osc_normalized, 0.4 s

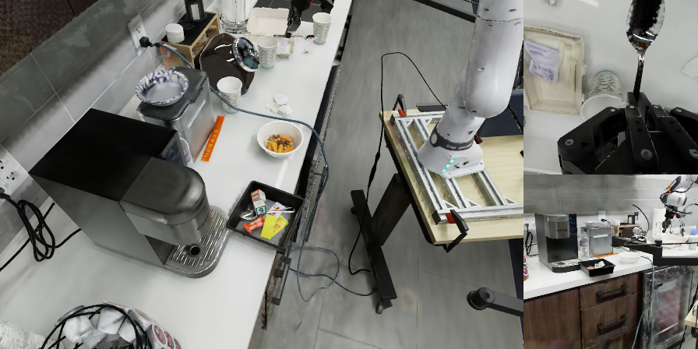R 501 -453 169, 27 -3 -96, 5 100 -1, 10. Camera 684 716 833, -4 -60 -80, -100 7 0

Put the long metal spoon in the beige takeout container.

[0.100, -0.599, -0.103, -0.016, 0.031, -0.123, 0.99]
